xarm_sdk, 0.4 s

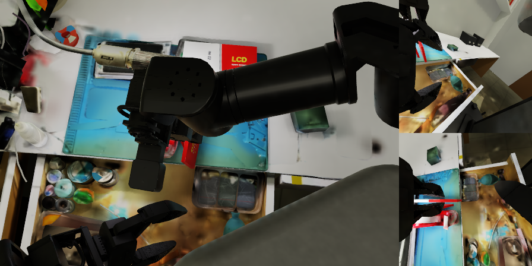R 349 43 79, -3 -21 -98, 33 92 -21, 14. L 176 81 86, 10 -87 -49, -57 35 -74, 92. Camera 157 53 880, 24 -4 -97, -17 -99 0
right.set_servo_cartesian([348.9, 42.9, 79.2, -167.9, 2.5, 160.6])
right.set_gripper_position(126)
left.set_servo_cartesian([176.0, 80.8, 86.3, -123.4, -27.5, -156.4])
left.set_gripper_position(848)

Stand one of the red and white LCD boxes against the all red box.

right.set_servo_cartesian([348.8, 42.8, 83.9, -167.9, 2.6, 160.6])
right.set_gripper_position(174)
left.set_servo_cartesian([176.0, 80.8, 86.4, -123.3, -27.5, -156.4])
left.set_gripper_position(850)
